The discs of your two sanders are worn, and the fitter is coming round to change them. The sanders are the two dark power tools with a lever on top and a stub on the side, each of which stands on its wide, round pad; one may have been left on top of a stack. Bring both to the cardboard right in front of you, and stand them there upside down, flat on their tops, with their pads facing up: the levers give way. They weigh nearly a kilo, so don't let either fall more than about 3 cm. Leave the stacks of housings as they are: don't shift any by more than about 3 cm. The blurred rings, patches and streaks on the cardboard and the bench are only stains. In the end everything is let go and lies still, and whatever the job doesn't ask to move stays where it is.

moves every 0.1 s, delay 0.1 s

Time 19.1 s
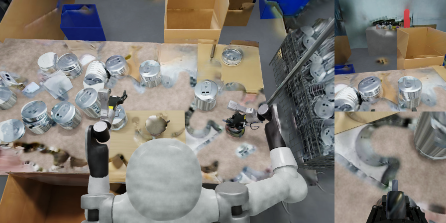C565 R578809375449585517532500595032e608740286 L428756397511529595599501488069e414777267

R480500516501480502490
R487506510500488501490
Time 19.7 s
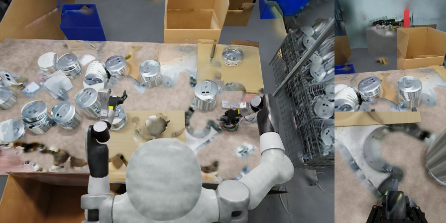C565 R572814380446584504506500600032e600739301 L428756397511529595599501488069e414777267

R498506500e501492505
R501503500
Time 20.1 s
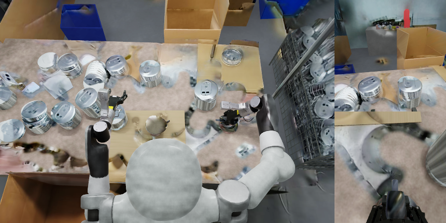C565 R571815380446584504506499600032e599738302 L428756397511529595599501488069e414777267

R500502499
R500502499
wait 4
R500501499500500500525
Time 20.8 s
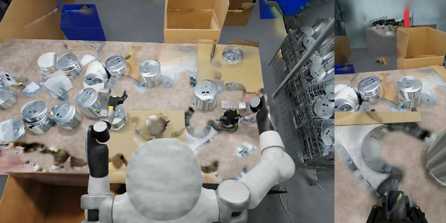C565 R571815380446584504507500600032e599738302 L428756397511529595599501488069e414777267

R500500499500500500525
R500500499500500500522
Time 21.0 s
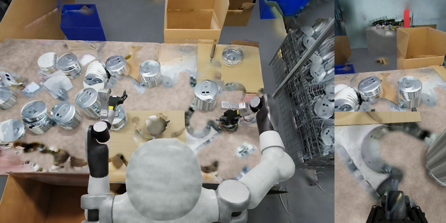C565 R571815380446584504507500600051e599738302 L428756397511529595599501488069e414777267

R500500499500500500506
R502495500e503491502
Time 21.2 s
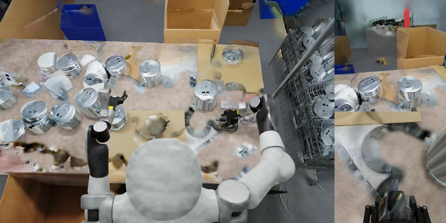C565 R571815380446584504507500600055e600737302 L428756397511529595599501488069e414777267

R503491500e505487502
R507479501502500499500
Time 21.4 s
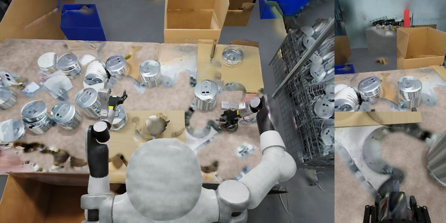C565 R571815379445583504507500600056e600736302 L428756397511529595599501488069e414777267

R506470501503501500500
R499470501508504501500
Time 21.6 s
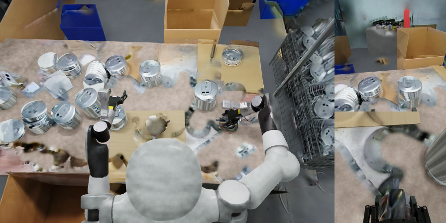C565 R572811379445584505507499600056e603733300 L428756397511529595599501488069e414777267

R490473502514507501500
R483486495519510499500
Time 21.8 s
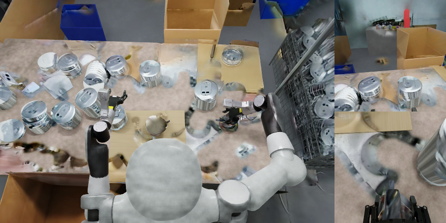C565 R570803381445582517513488598056e609729293 L428756397511529595599501488069e414777267

R478495492522512497500
R479506485521511495500
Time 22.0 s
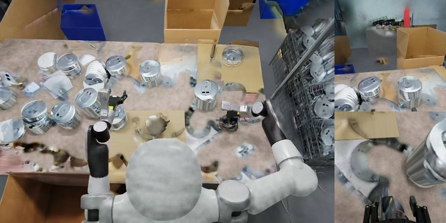C565 R567801382447579532521475595056e613727286 L428756397511529595599501488069e414777267

R482510484522511494500
R488514481521511492500
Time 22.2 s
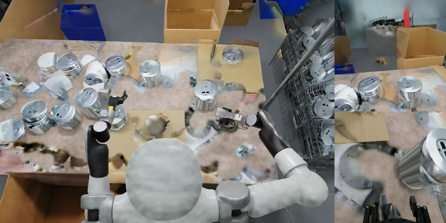C565 R563801381453573551528458586056e616723278 L428756397511529595599501488069e414777267

R490515479520511491500
R493514479520512490500
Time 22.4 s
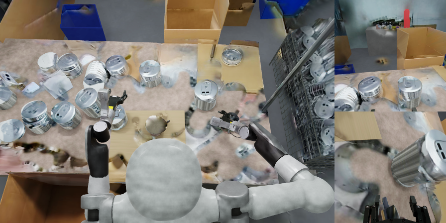C565 R562803379463565567533442575056e618720274 L428756397511529595599501488069e414777267

R494514478520512488500
R495514478519513486500
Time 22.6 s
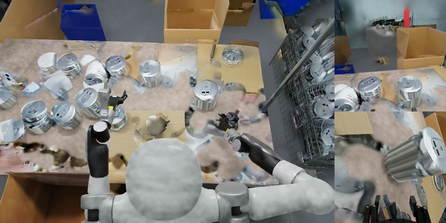C565 R562805376476555580534428560056e618722272 L428756397511529595599501488069e414777267

R495513478518513485500
R495513478517514483500
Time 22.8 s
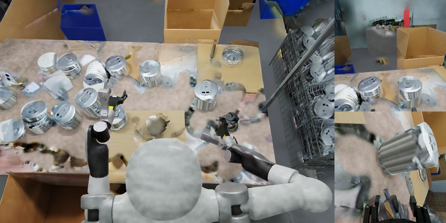C565 R563806373490543590531416544056e616727273 L428756397511529595599501488069e414777267

R497513478516515482500
R496513480513515482500
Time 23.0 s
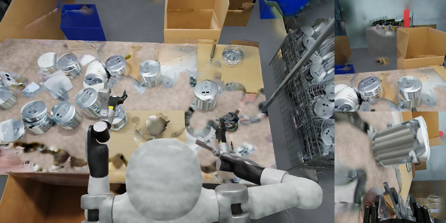C565 R564807369506530595523407528056e613737275 L428756397511529595599501488069e414777267

R498513482510515483500
R498509489507511488500
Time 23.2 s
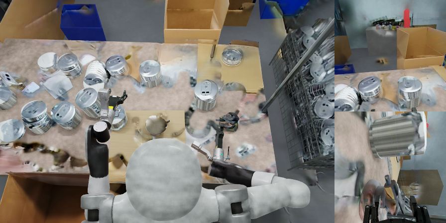C565 R565809365523516596509401514056e606749274 L428756397511529595599501488069e414777267

R498508492504507492500e480531483
R500503497502504496500e489517486
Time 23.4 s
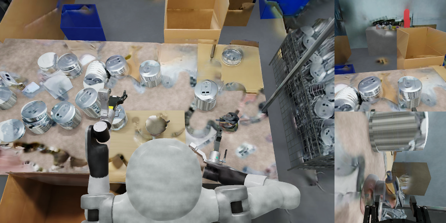C565 R564810364528511595505401511056e603755273 L428756397511529595599501488069e414777267

R501505495
hold
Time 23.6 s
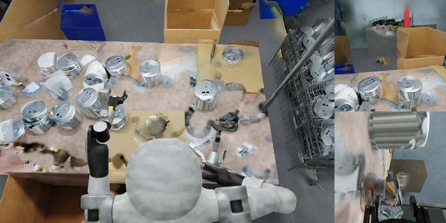C565 R564811363530510595503401510056e601758270 L428756397511529595599501488069e414777267

hold
hold
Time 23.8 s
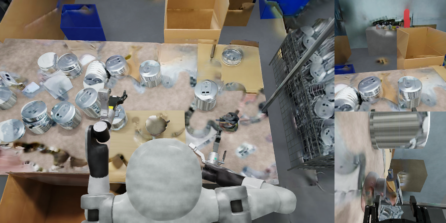C565 R565811363530511595503401510056e601758270 L428756397511529595599501488069e414777267

R502500507
R503502512
R506502523
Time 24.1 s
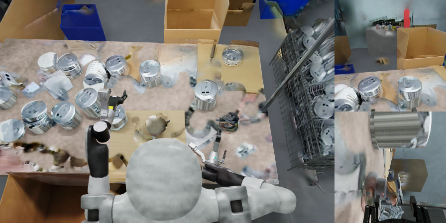C565 R565812365531511595503401510056e601758272 L428756397511529595599501488069e414777267

R508504530e494505507
R509501533e494505507
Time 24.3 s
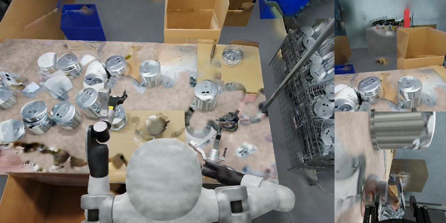C565 R566813369530511595503401511056e600759273 L428756397511529595599501488069e414777267

R510502529
R508500524
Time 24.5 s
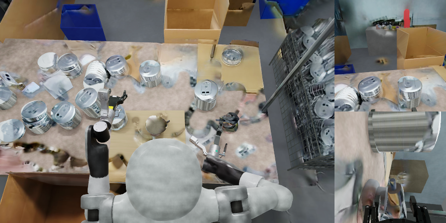C565 R568814375530511595503401511056e599759274 L428756397511529595599501488069e414777267

R506499521
R503500513501499500460
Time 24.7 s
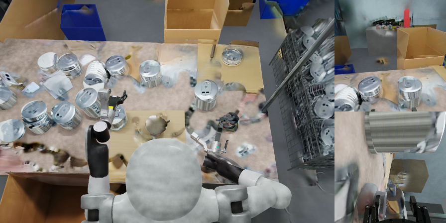C565 R570814380531511595503401510056e598760277 L428756397511529595599501488069e414777267

R502499509501499500460
R501499504500500500460
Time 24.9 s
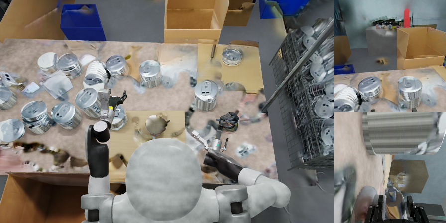C565 R570814381530510595503401510038e598760277 L428756397511529595599501488069e414777267

R500499502500500500469
R500499501500500500469
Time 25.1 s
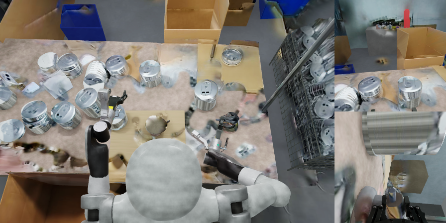C565 R570814382530510595503401510032e598759278 L428756397511529595599501488069e414777267

R500500501500500500469
R499496501
R499493501
